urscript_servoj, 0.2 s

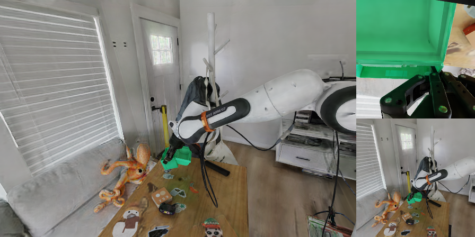R joints -16 14 14 -109 22 150 -43, 723 -11 106, 44 21 -87, -39 92 2, 3. Camera 323 489 578, 49 -79 -36, -86 -51 -6
servoj([-0.2842, 0.2529, 0.2380, -1.9074, 0.3898, 2.6111, -0.7447])
rq_move(245)

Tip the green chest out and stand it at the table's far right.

servoj([-0.3267, 0.2348, 0.3227, -2.0727, 0.6498, 2.9537, -0.8869])
rq_move(254)
